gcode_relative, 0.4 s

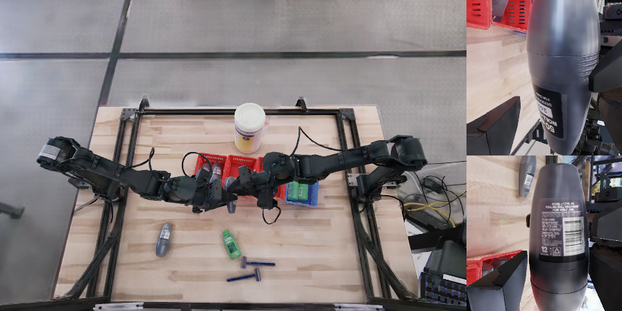R -39 12 197, -18 89 -42, 0 43 90, 45. L -70 26 195, -1 -91 -42, 0 -42 91, 59. Camera -302 3 1050, 41 1 -91, 0 -100 -1

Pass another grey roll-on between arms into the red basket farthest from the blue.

T1 G91 G1 X0.0 Y0.0 Z0.0 A0.0 B0.0 C0.0 S29.9
T2 G91 G1 X-0.3 Y-6.5 Z-3.8 A0.0 B0.0 C0.0 S55.2
